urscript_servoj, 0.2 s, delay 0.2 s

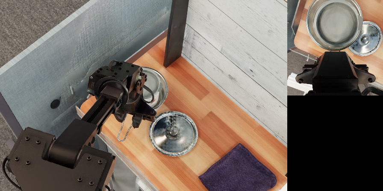R joints 32 6 33 0 51 2, 227 142 72, 1 1 -100, 48 -88 0, 20. Camera 17 -147 852, 30 35 -89, 76 -65 0
servoj([0.5525, 0.1111, 0.5804, 0.0077, 0.8841, 0.0283])
rq_move(152)

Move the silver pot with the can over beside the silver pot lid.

servoj([0.4055, 0.1921, 0.4827, 0.0066, 0.9085, -0.3803])
rq_move(211)
